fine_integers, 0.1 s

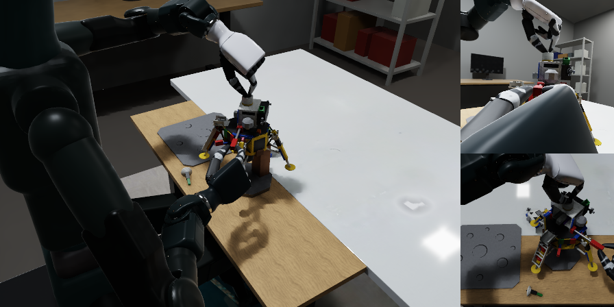R 373 -132 214, 58 74 34, 77 -63 6, 11, tips -31 66 212, -23 95 206, -28 67 143, -46 80 131, -69 90 130. L 468 -52 293, 7 -29 -95, 60 -75 27, 3, tips 10 83 216, 3 108 212, 16 74 153, 34 84 140, 58 94 142. Camera -34 -789 747, 42 69 -58, 85 -52 -1
37320,-13164,21440,-13259,-6952,-19504,1094,-3129,6622,21234,-2272,9538,20564,-2797,6677,14328,-4578,7993,13078,-6919,8965,12999,46803,-5168,29265,26876,9057,-461,309,995,8261,21555,301,10829,21190,1567,7352,15290,3416,8419,14047,5816,9419,14215

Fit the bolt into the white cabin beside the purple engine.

37805,-12673,21435,-13289,-6951,-19477,0,-3129,6621,21235,-2266,9597,20587,-2789,6683,14315,-4578,7993,13078,-6918,8965,12999,46485,-4914,28169,27092,9146,-652,21,987,8225,21565,298,10847,21196,1566,7352,15289,3416,8419,14047,5816,9419,14215
